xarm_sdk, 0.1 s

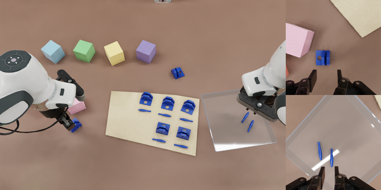R 382 -306 68, 1 -1 -100, 57 82 0, 20. L 303 329 87, -2 -1 -100, -69 -72 2, 41. Camera 2 13 876, 46 7 -88, 5 -100 -5
right.set_servo_cartesian([382.0, -305.6, 68.0, -180.0, 0.7, 145.0])
right.set_gripper_position(194)
left.set_servo_cartesian([302.5, 329.0, 87.0, 178.7, 0.3, -43.8])
left.set_gripper_position(405)

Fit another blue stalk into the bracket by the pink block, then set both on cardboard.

right.set_servo_cartesian([378.9, -299.4, 35.6, -179.8, -0.1, 144.3])
right.set_gripper_position(197)
left.set_servo_cartesian([302.5, 335.5, 53.8, 179.4, 0.2, -43.9])
left.set_gripper_position(399)
